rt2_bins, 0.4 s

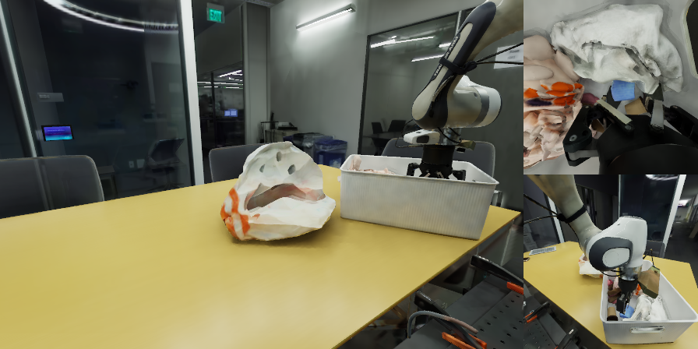R 410 -219 70, -1 0 -100, -99 -15 1, 78. Camera 2 560 341, 86 -45 -25, -46 -89 -1

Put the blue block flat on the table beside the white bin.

0 128 128 121 128 128 130 21
